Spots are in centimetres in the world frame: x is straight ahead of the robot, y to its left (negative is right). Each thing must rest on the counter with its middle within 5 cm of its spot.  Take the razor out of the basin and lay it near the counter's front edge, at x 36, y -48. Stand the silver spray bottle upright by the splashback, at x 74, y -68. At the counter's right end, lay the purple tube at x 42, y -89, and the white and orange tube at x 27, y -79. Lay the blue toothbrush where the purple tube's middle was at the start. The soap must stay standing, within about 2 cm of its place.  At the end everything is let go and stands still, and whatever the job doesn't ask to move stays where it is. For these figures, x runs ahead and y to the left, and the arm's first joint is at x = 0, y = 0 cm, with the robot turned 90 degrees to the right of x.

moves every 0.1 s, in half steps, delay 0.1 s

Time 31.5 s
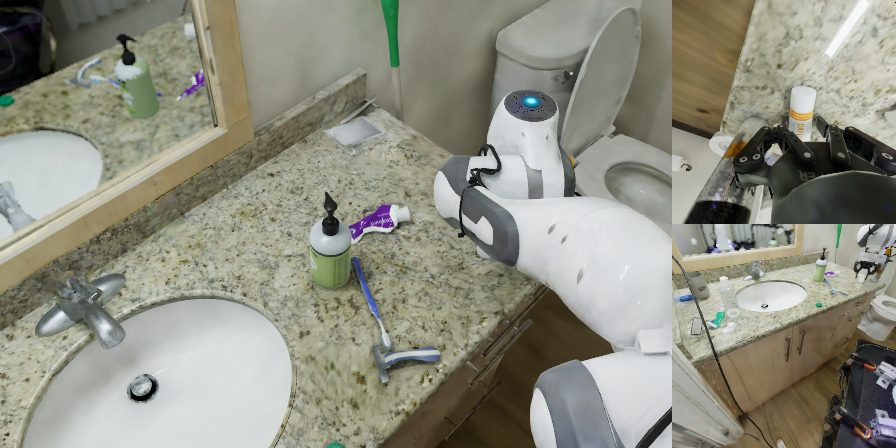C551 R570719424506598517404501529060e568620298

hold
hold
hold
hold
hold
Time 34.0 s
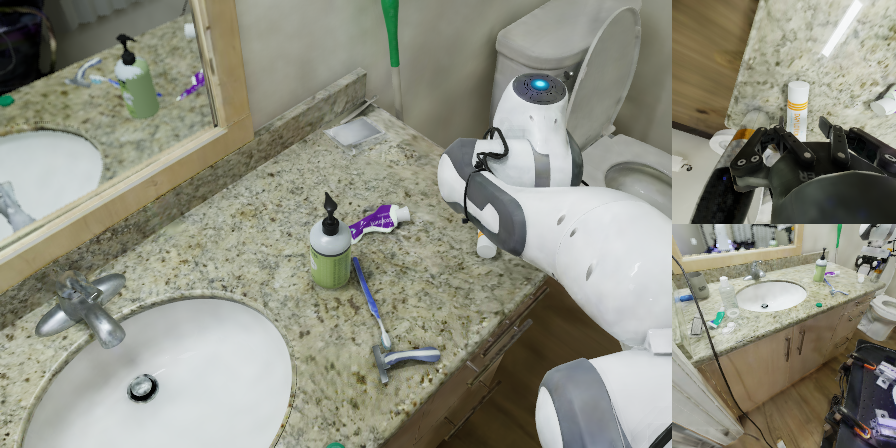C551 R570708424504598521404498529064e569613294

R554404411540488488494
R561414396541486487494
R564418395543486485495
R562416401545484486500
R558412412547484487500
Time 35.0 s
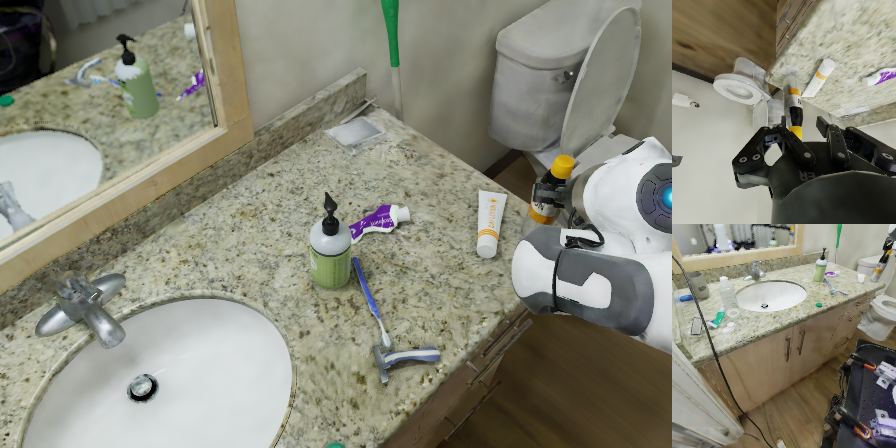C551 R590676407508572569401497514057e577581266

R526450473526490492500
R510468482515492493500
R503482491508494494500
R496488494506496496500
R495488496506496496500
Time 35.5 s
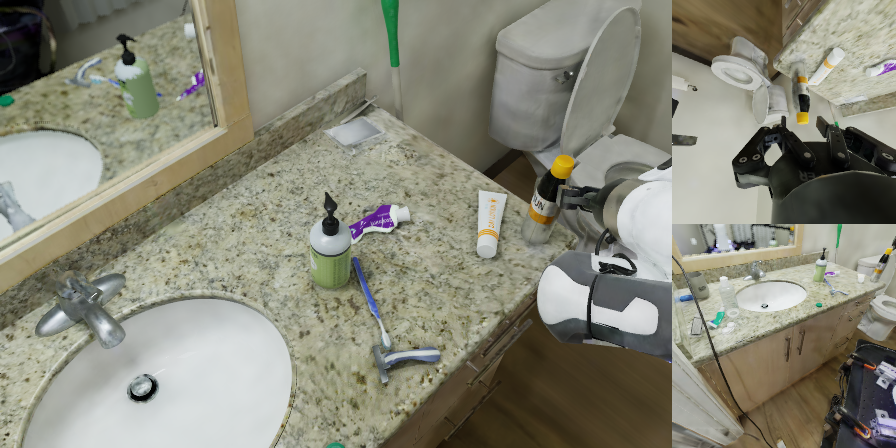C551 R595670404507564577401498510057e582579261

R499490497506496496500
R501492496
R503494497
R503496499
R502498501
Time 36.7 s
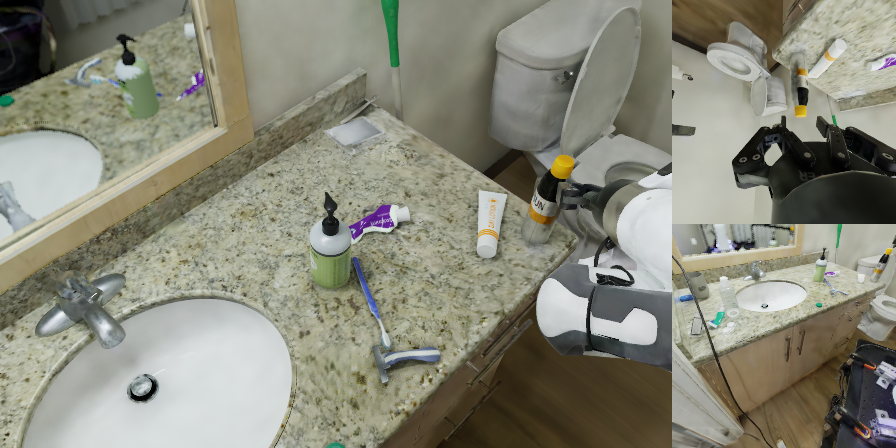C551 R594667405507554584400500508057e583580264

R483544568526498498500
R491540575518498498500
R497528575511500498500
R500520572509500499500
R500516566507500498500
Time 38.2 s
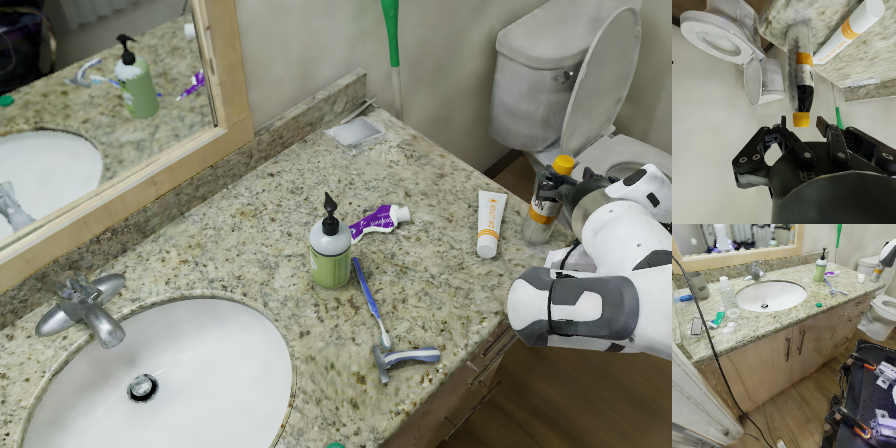C551 R593676421506542590400499507057e584594282

R497510520
R497512520
R499512516
R500510513
R502506507
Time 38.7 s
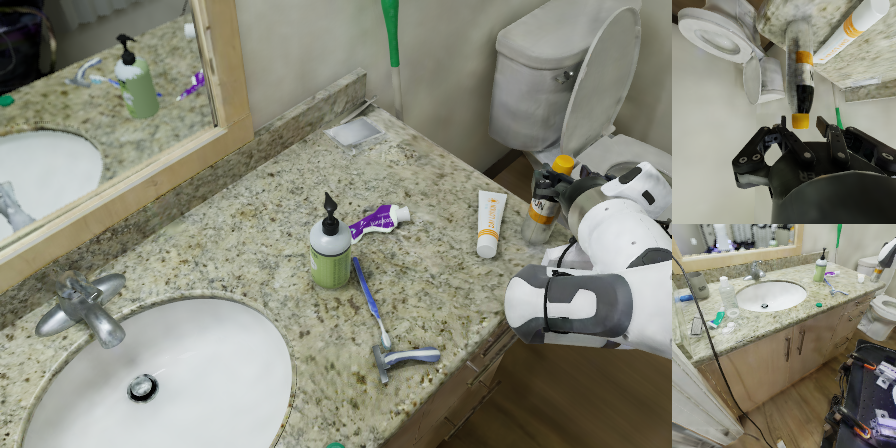C551 R592677423506542591400500507057e584596283

hold
hold
hold
hold
R499498496
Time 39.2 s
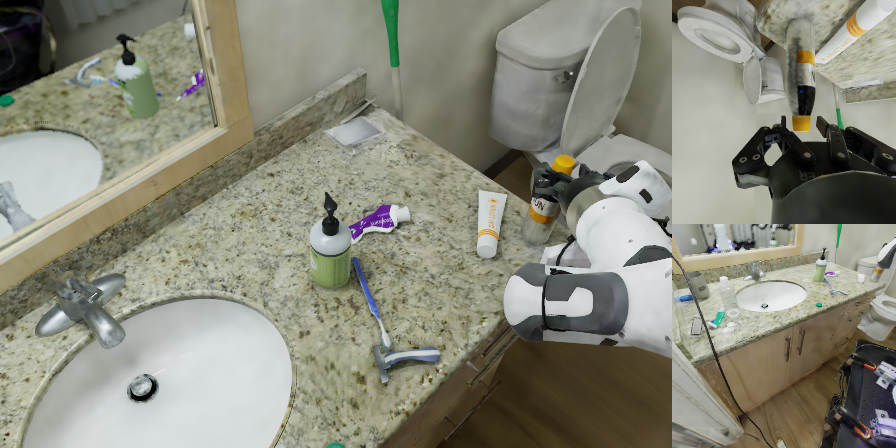C551 R593678424506542591400500507057e584596284

R499498496
R499498496
R499498496
R499498496
R499498496
R499498496500500500460
R499498496500500500460
R499498496498500499460
R499500496498500499460
R499500496500500500465
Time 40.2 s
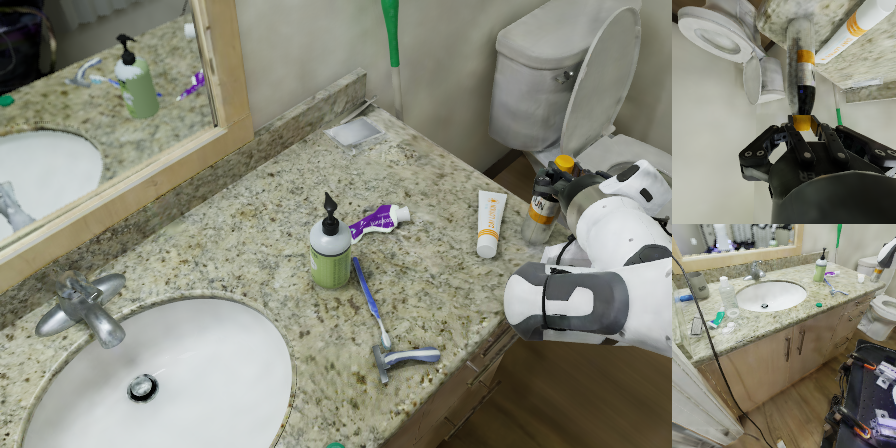C551 R593677424506542590400500507031e584596284

R499500496500500500469
R499500496500500500469
R499500497500500500469
hold
hold
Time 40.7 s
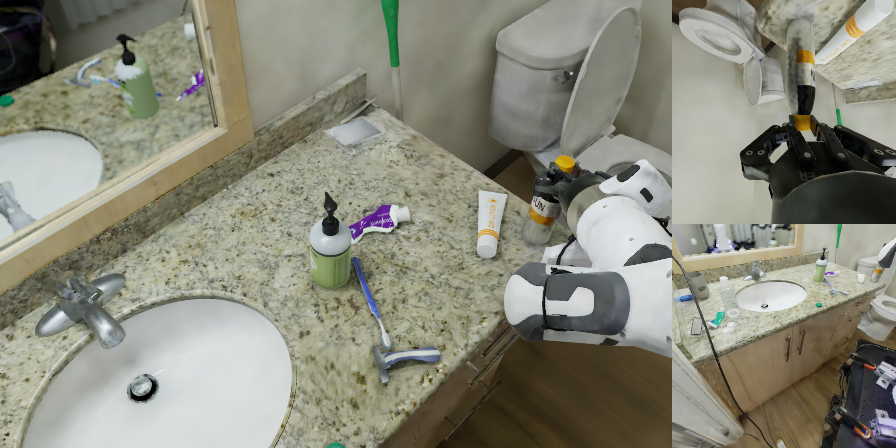C551 R593677424506543590400500507031e583595283

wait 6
R497478501
R494456500
R469430504
R446408504
R421400507
R409400507500498500490
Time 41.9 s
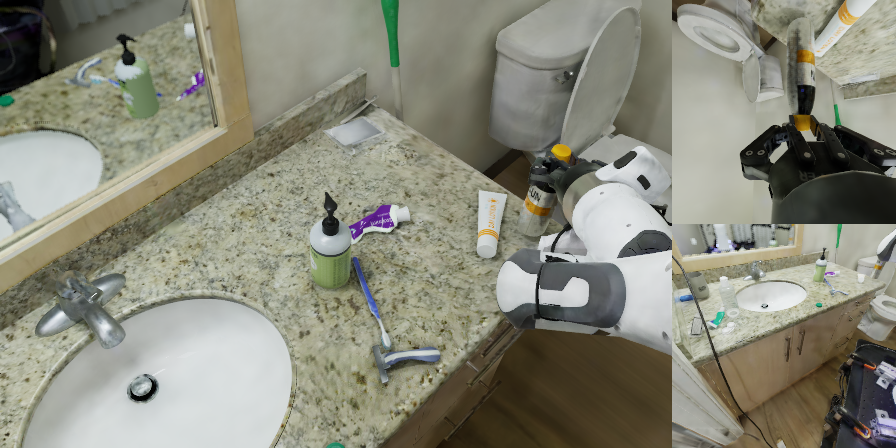C551 R586668425506542590400500507031e579592279

R407410506
R413420508
R418434512500498500490
R418442518
R444458521
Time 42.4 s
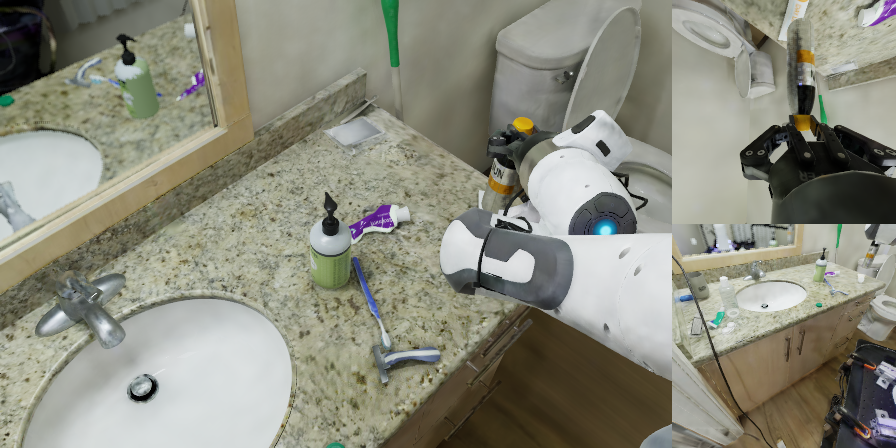C551 R567656424504544590400499505031e567587273

R443462523
R440464526503498497490
R426464529
R412464533506496496490
R405468537506496496490
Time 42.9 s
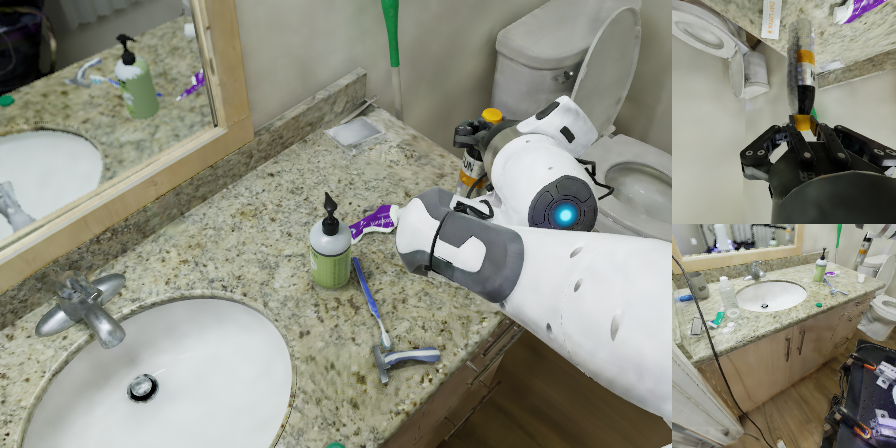C551 R556652423503545589400498505031e559587269

R404472539506498496490
R405476541506498496490
R403474543508498494490
R400474544508498494490
R400476544508498494490
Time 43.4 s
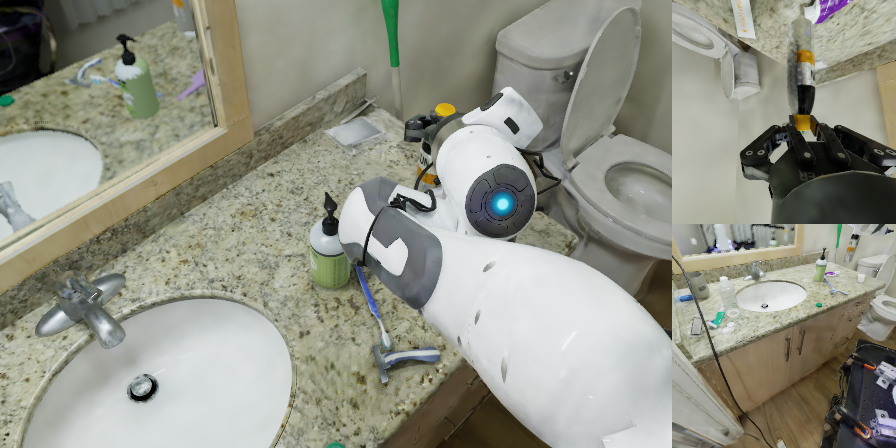C551 R537651424501546589400498502031e544591267

R398476543508498496490
R396476542510500497490
R395476542510500497490
R393478541510500497490
R391480540510500497490
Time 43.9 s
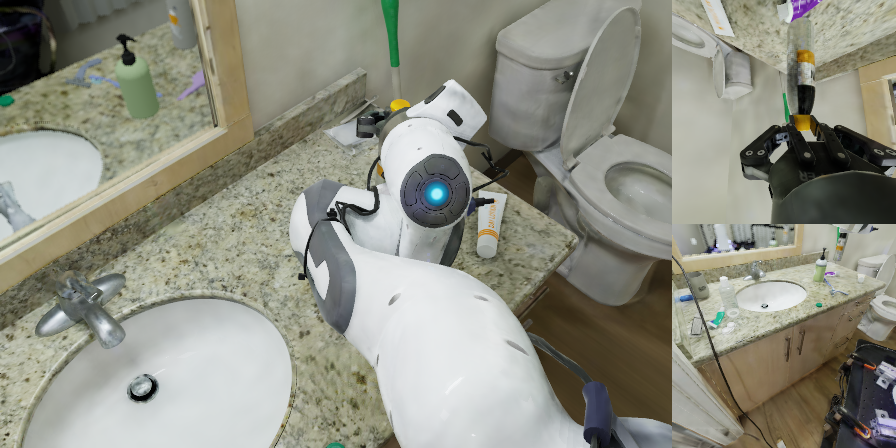C551 R521651426500547588400499501031e531600265

R390482538511498498490
R388484537512498496490
R388488535510498497490
R386492535510498497490
R384494534510498497490
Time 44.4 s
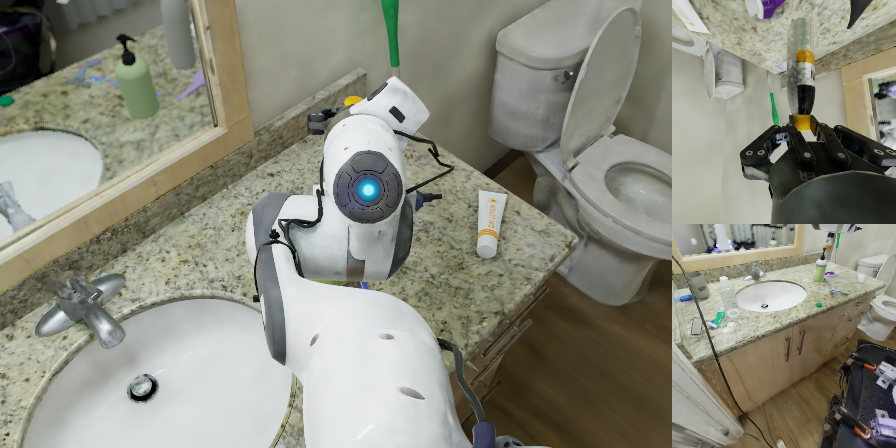C551 R504651429499546589400498500031e521610264

R383498533510498495490
R383504532508498494490
R384512530508498494490
R384518530508496494490
R388526529509496493490
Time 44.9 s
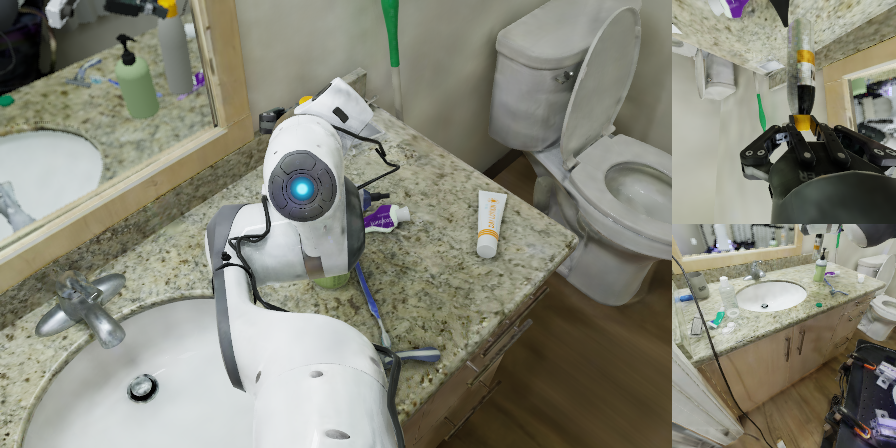C551 R487654431498546589400497499031e515622265

R391532528509496493490
R397542530509496493490
R401550529508498494490
R405558531508496494490
R408560527508496494490
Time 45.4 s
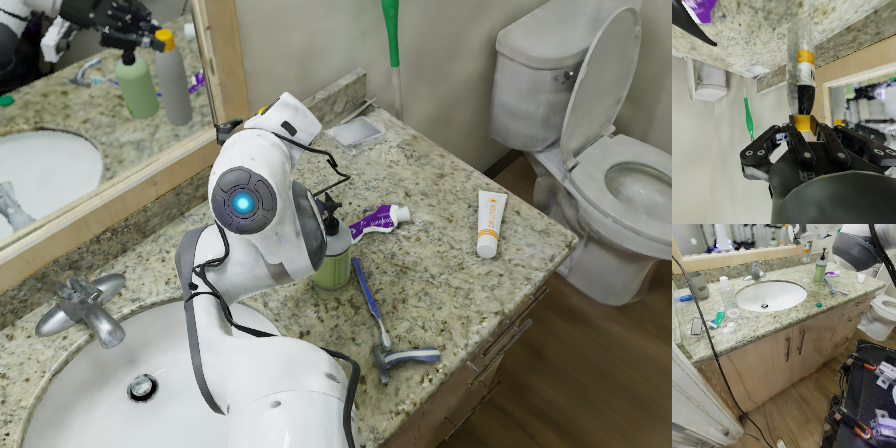C551 R471661432498545589400497499031e513634269

R426548525506496494490
R433546521506496494490
R438542519506496494490
R444538516506496494490
R447538513506496494490
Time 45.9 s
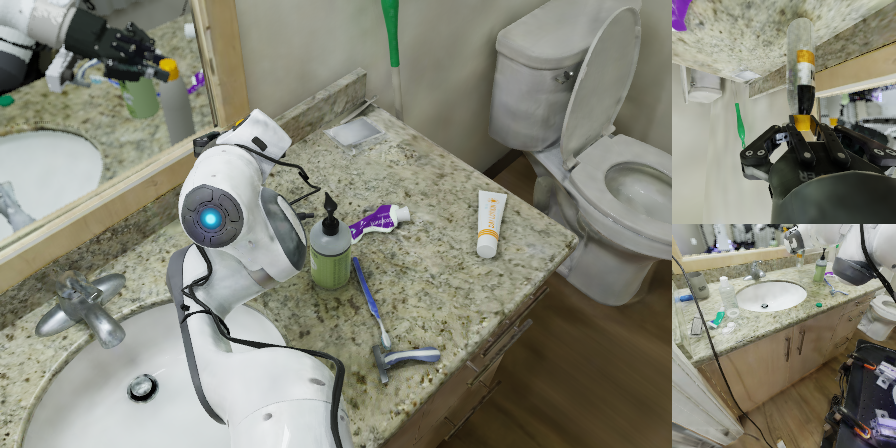C551 R463669434497545589400498498031e515643274

R456530510506496496490
R465530509506496496490
R472530507506498496490
R475530506506498496490
R477532505506498496490
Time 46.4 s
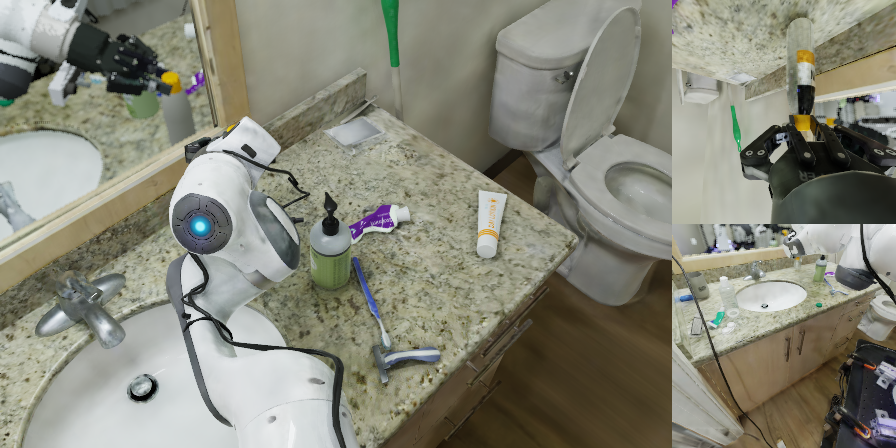C551 R460672435497544590400498498031e518647277

R476534502504498495490
R478534503504498495490
R478528503505498493490
R480520504506498494490
R480516504506496496490e517510519
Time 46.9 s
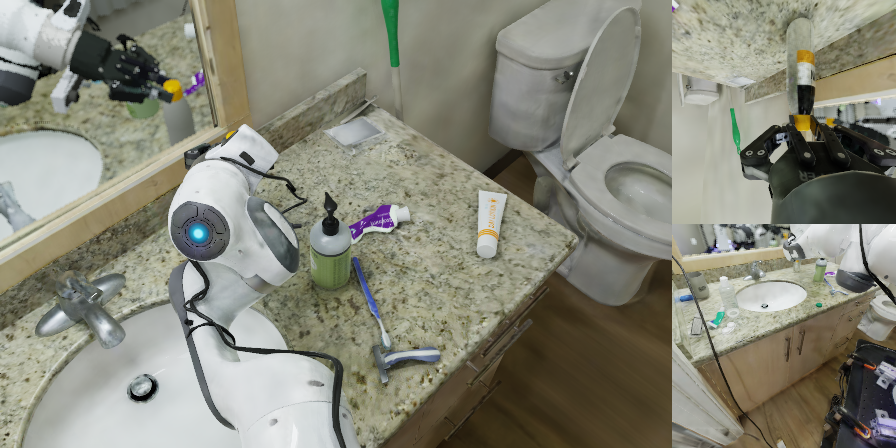C551 R459676435497544590400498498031e518649278

R482514502506496496490e516508516
R480512502503496497490
R478506503504496499490
R478500501504496501490
R483502500
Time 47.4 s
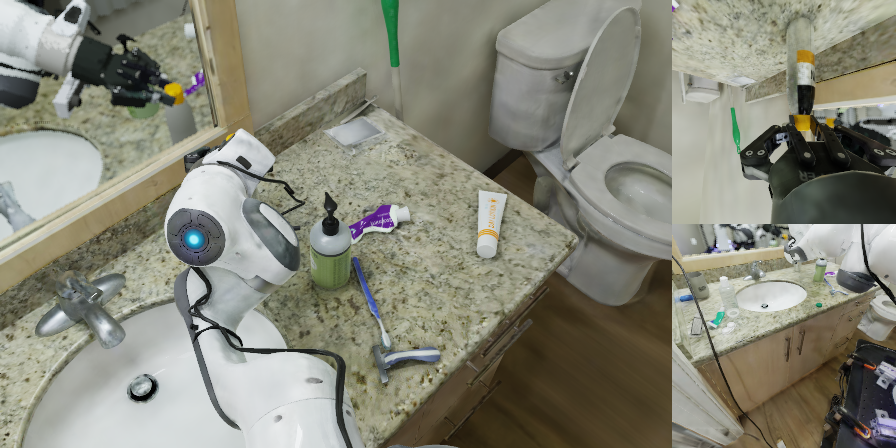C551 R458677436498543590400500498031e519649279

R489504501
R494506500
R497504501
R500504500
R500504500
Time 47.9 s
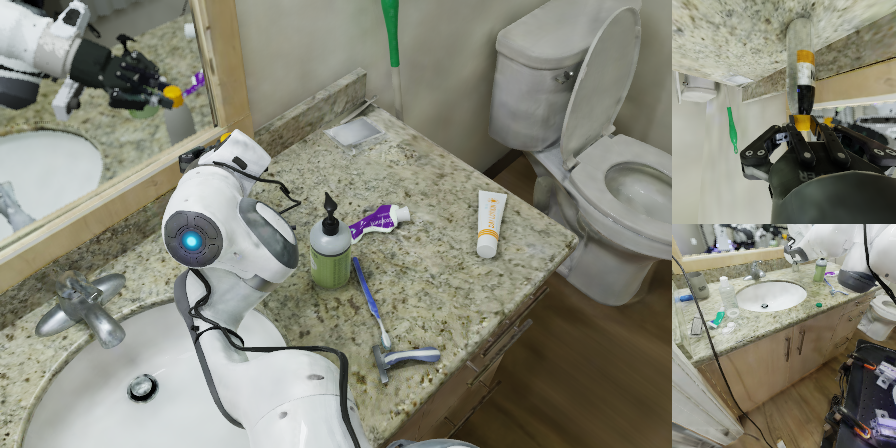C551 R457677436497543590400500497031e520650280

hold
hold
hold
hold
R502500501501500498525
R502500501501500498525
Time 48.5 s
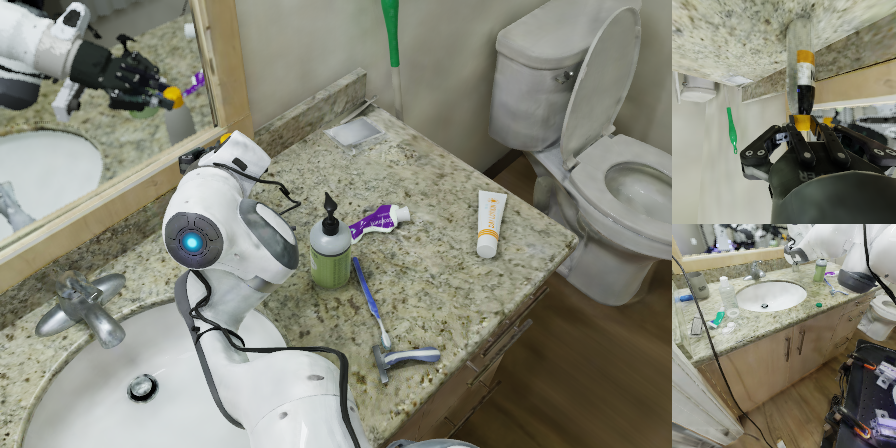C551 R456677436497543590400500497031e521650280

R502500501501500498525
R503502499501500498517
R501504498500500500508
R501506498
R503504499
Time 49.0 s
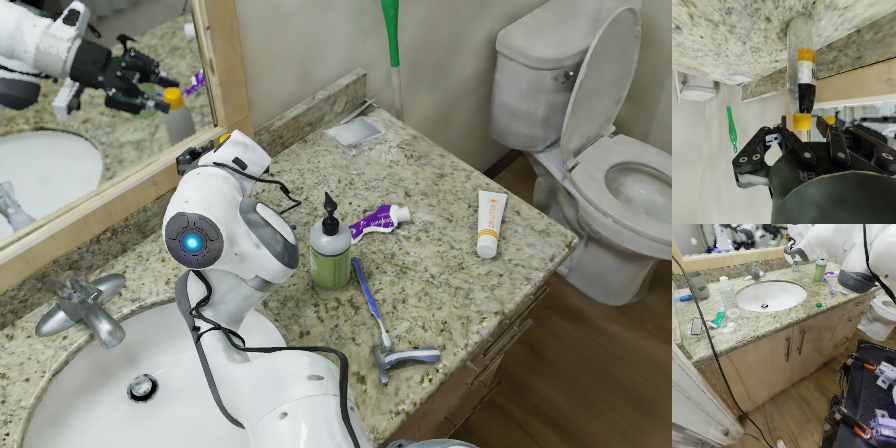C551 R456677436497542591400500497057e521650280

hold
hold
hold
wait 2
R502492482
R500486464
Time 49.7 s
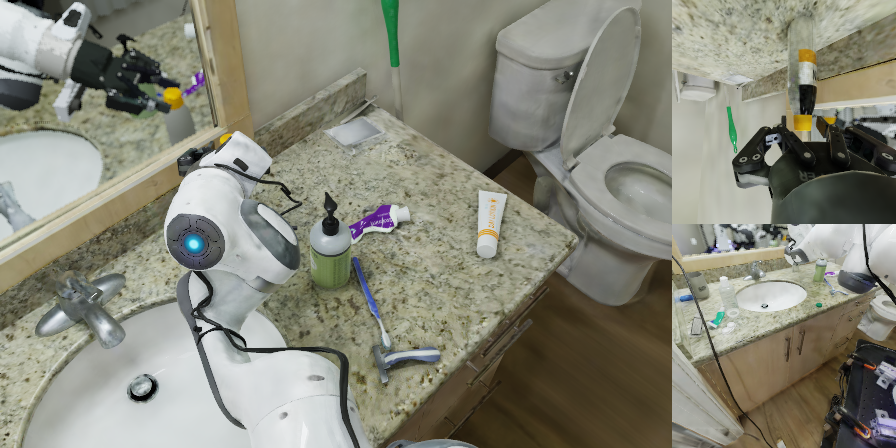C551 R457677436497542591400500496057e520650279

R502472439496500499500
R505462417494500498500
R511468425492500497500
R531454422489492490500
R550444422486482485500
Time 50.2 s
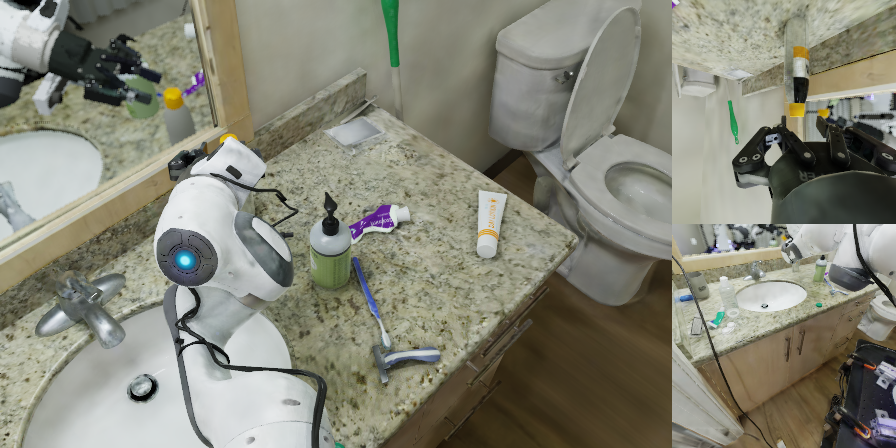C551 R456669427496539592400501495057e512640269

R573434441483470477495
R583430455478464471495
R582446465477458469495
R574456471478452467500
R566472474480448468500
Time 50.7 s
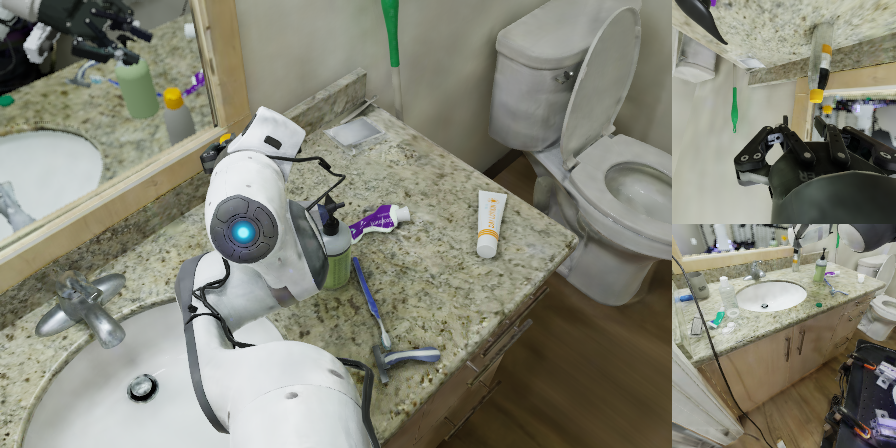C551 R470659424489545588403516480051e516620264

R563478477481446468500
R563484477486446468500
R562486479488446468500
R564492480488446466500
R564498480488448466500
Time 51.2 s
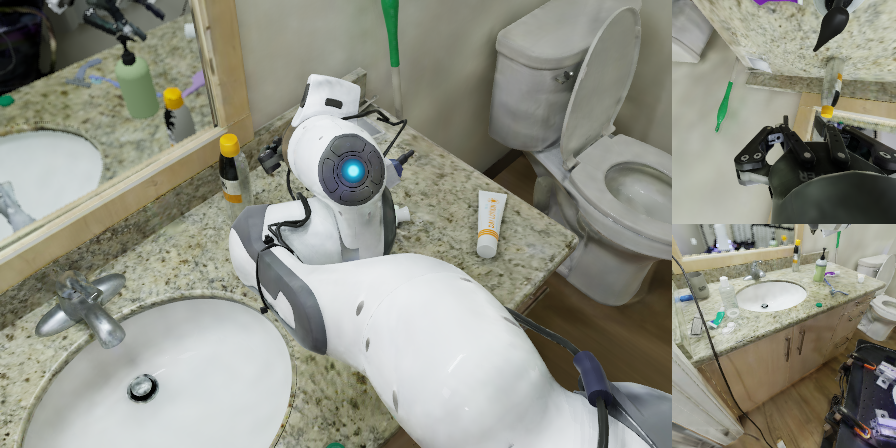C551 R485659424476558578418530452050e537601272

R566506481487448464500
R567510483487448464500
R567514483487448464500e590472516
R568518486486448466500e581480516
R572524489486448466500
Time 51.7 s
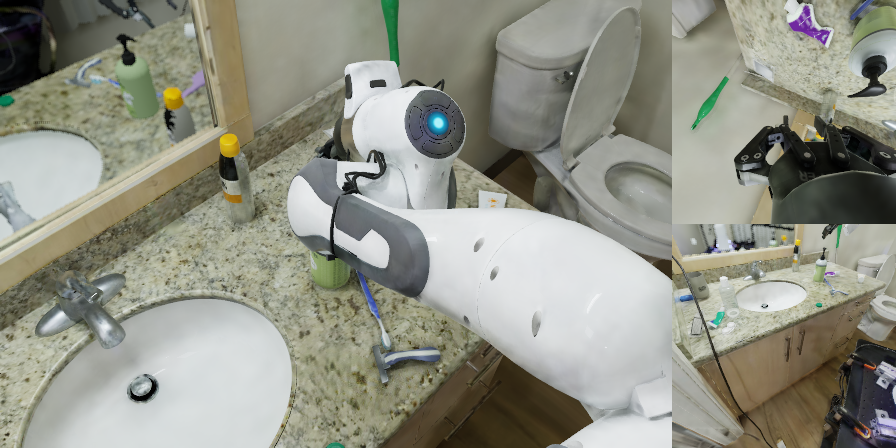C551 R501665424468570564445541427050e555595278

R573526491488448466500
R569530496490450467500
R566532500490450469500
R560538504490452469500
R558544510491454471500
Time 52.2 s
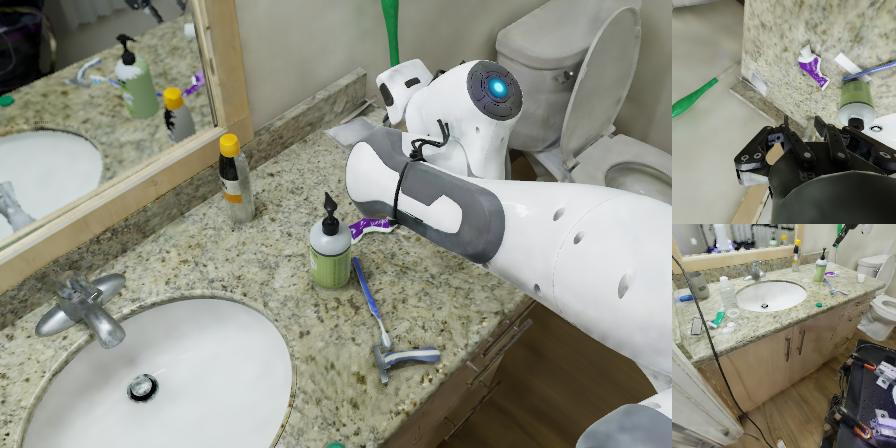C551 R517674423468581548477543413050e564595281

R554552515492456474500
R554556516492458474500
R551560518493460477500
R547558518493464478500
R530538517494472485500
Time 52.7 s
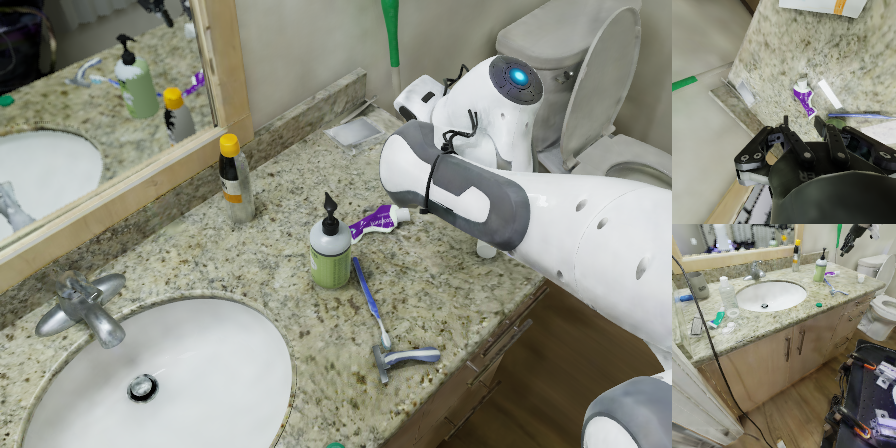C551 R527685423472588538502540408050e568600286

R524532517496476488500
R518526515497478490500
R519524513497478490500
R517520512497482490500
R515514512498484493500
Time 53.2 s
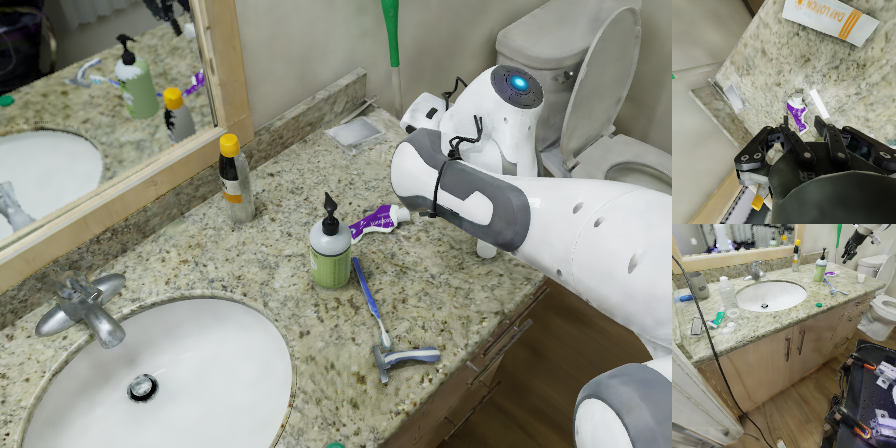C551 R533695424476592532516536408050e569605290

R512510513498486495500
R511506510498486495500
R511504510498488495500
R509502510498488495500
R509502510497490497500
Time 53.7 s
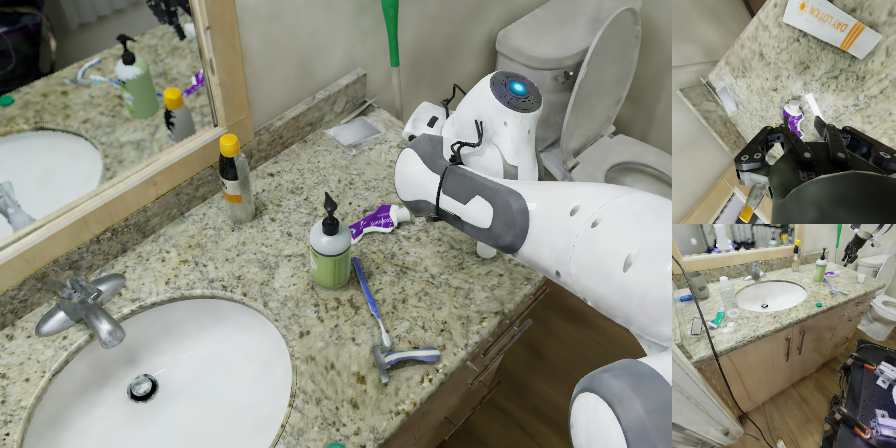C551 R535699424477593530522535409050e570607292

R507500511499490497500
R505496510499492497500
R503490510498492499500
R501488509498494499500
R501486509
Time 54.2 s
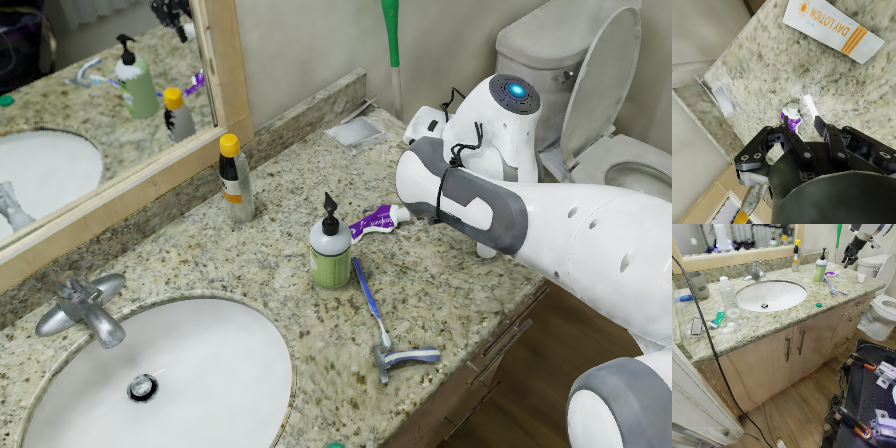C551 R536701424478593529524534409050e570609293

R501486509
R502488507
R501492504
hold
hold
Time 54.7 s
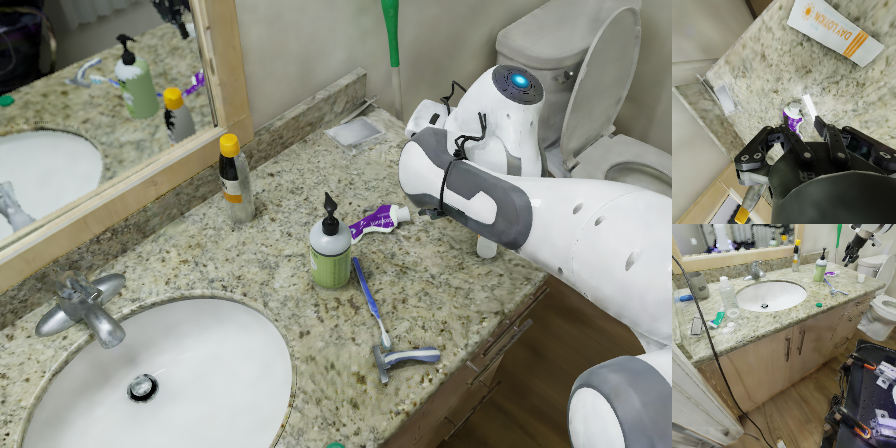C551 R537699425477593528526534409050e571609293

hold
hold
hold
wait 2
R504508506499496510500
R509518511495494520500
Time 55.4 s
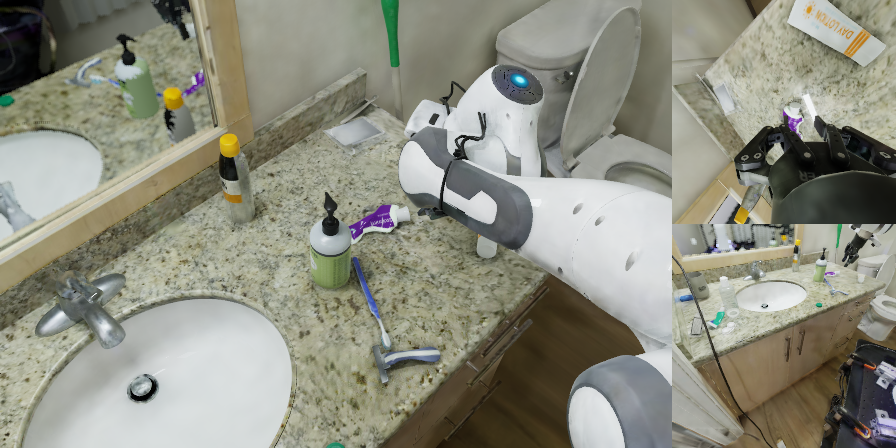C551 R536700425477593528527533410050e572611294

R506542519491490531500
R503558528491490537500
R497552528493492532500
R484550528497496522500
R470542526499498515500
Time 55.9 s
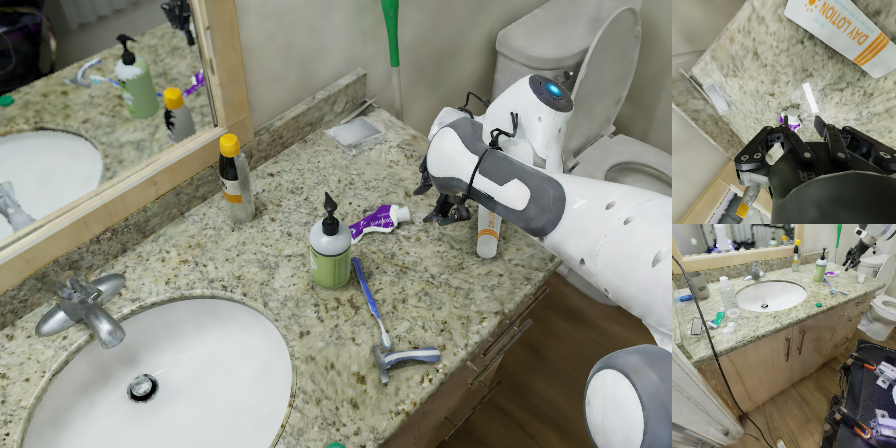C551 R540708427462590521527532409050e577619298

R461534520501498511500
R462526517501500509500
R468522514
R473518512
R475516512
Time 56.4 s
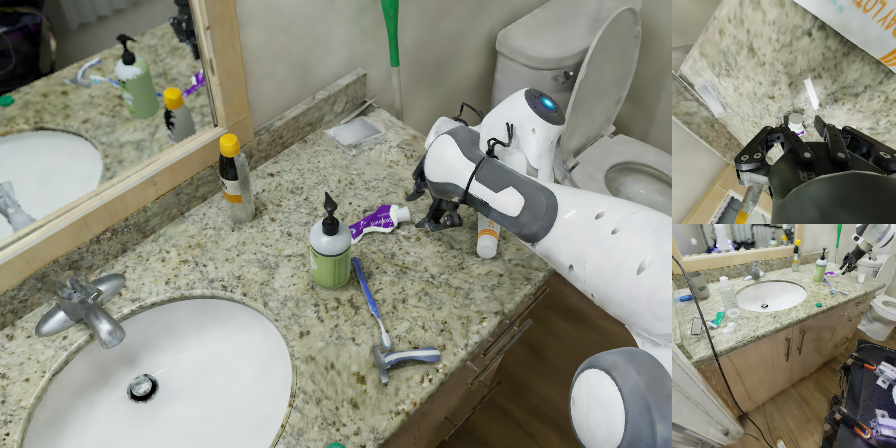C551 R536714430460589521526533409050e577626301

R477516511
R477516511
R478518509
R480512508
R483508507
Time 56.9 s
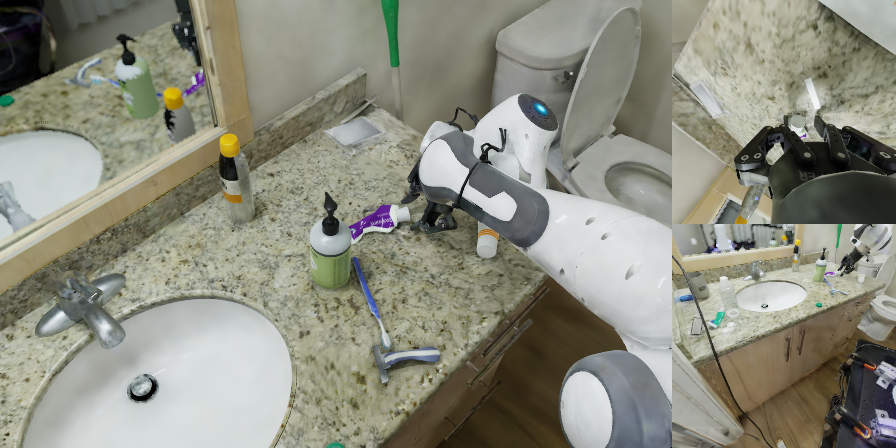C551 R534717430459589521526533409050e576629302

R485502507
R487500506
R488500504
R489500502
R493502502
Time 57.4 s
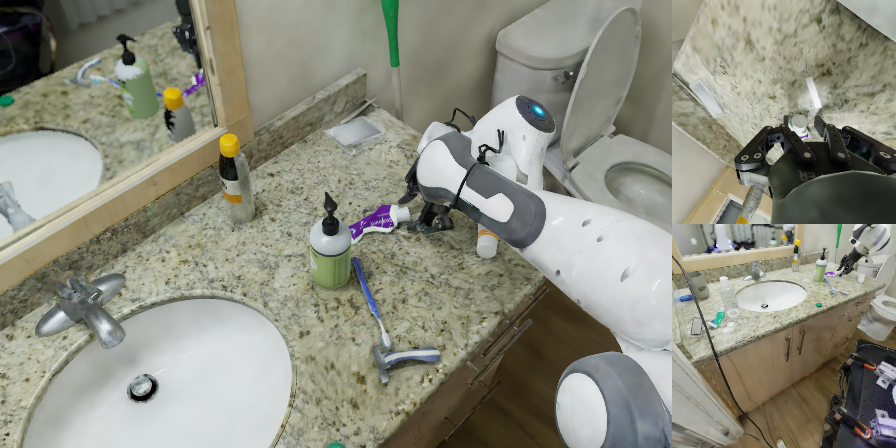C551 R533717431458588521525534409050e576630302

hold
hold
R503500503
R503500503
hold
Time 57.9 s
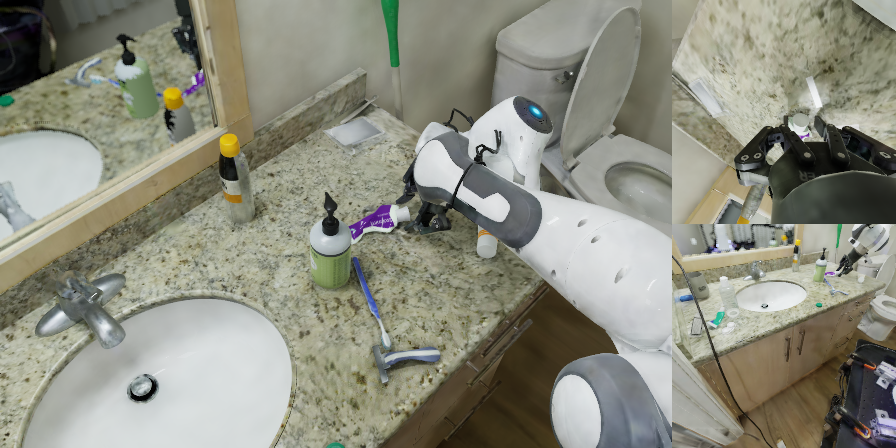C551 R532717431458588521525534409050e575630302

hold
hold
hold
R500500500500500500460
R500500500500500500460
R500500500500500500460
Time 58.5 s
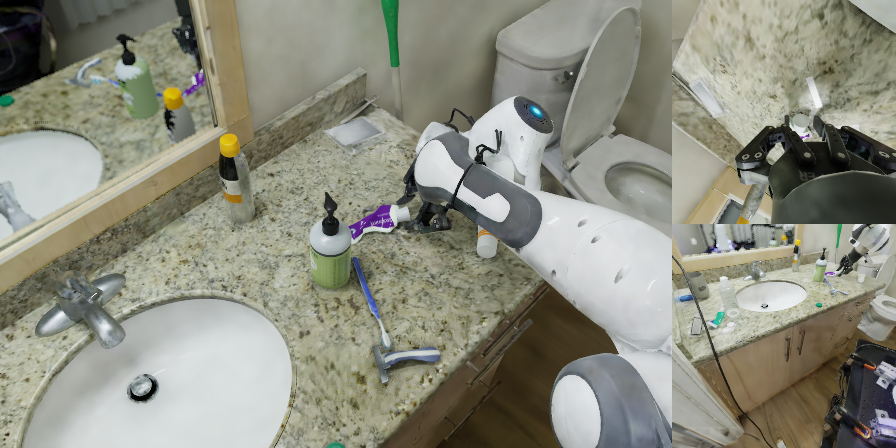C551 R532717431458588521525534409042e575631302

R500500500500500500463
R499504497498498499472
R499504497498498499475
R499504497498500499475
R501502496498500499475
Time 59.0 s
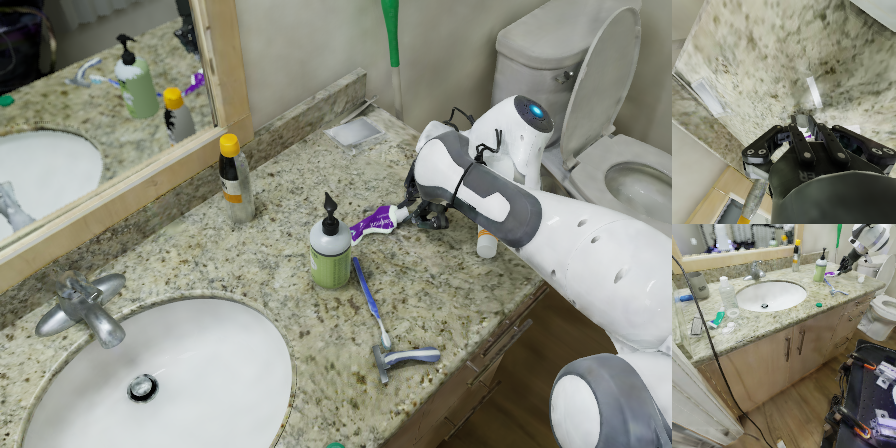C551 R532717432458588522525534410026e575631302

R501502496
R501502496
R501502496
R501502496
R501484496
R501466496
R512446508502514501490
R521426520504528501490
R533430528505542504490
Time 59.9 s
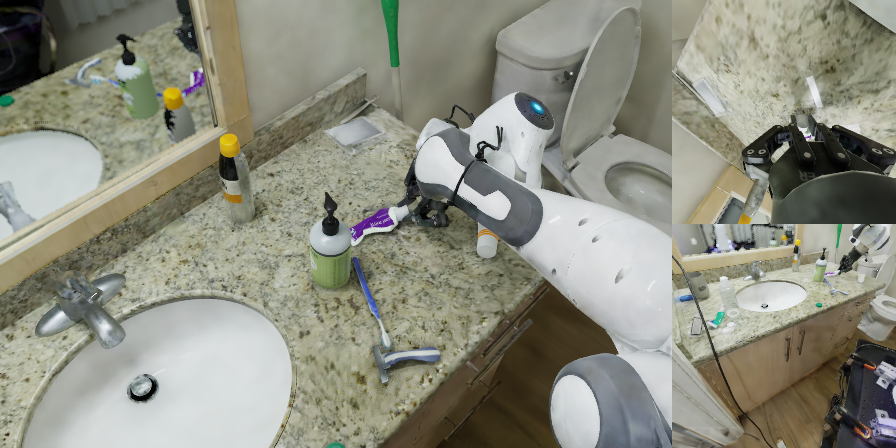C551 R533714433458588523522534409026e575630302

R537442534507552505490
R539464533506556506490
R541478529506558506490
R541484529506558506490
R541484529508560507490
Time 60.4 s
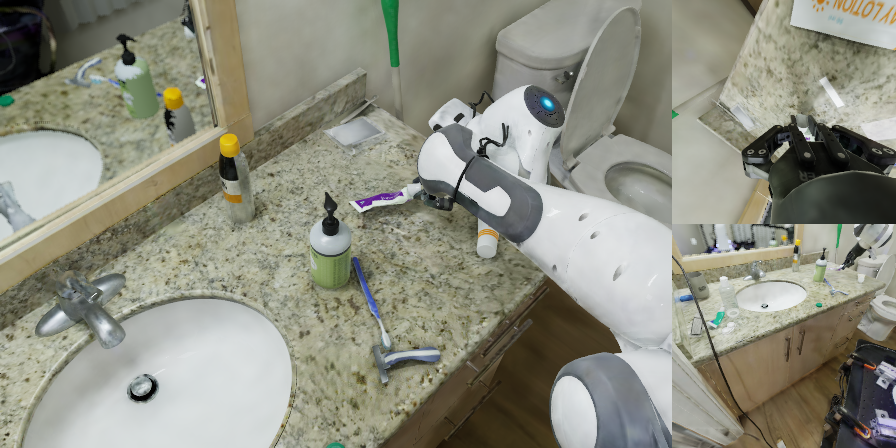C551 R539709440464586537496538407026e574627301

R541480529508560507490
R541480529508560507490
R543480530508560507490
R543480534510560508490
R544484537509560510490
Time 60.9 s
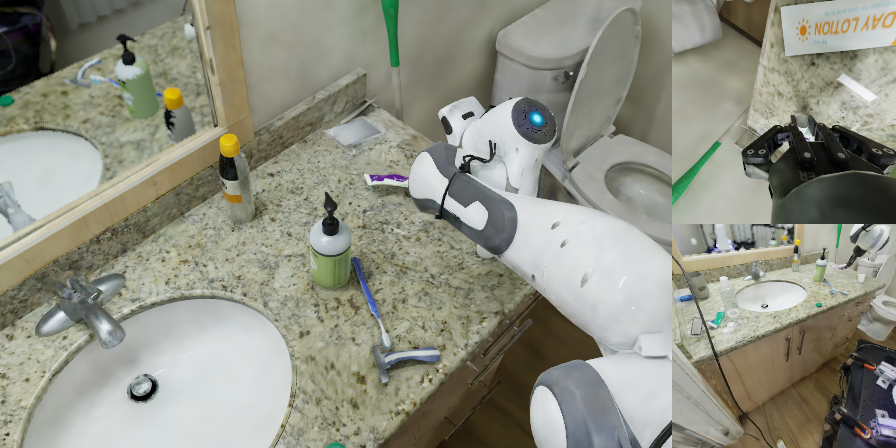C551 R547708447479584551461540418026e569628301

R543488540511560510490
R544496545511560510490
R542502549514558509490
R530502542513544506490
R520512534513530506490
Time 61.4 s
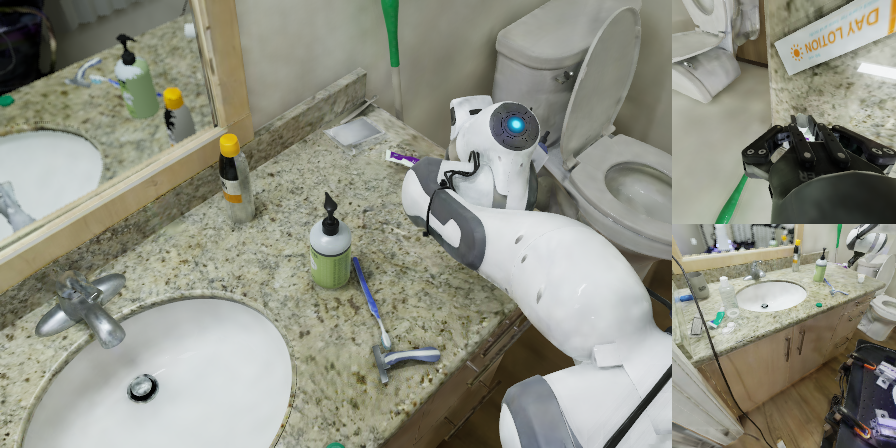C551 R554709452495582557434541437026e564633301

R515516529511520506490
R517518525509516505490
R520516522509514503490
R518512521509514503490
R515504518508512503490
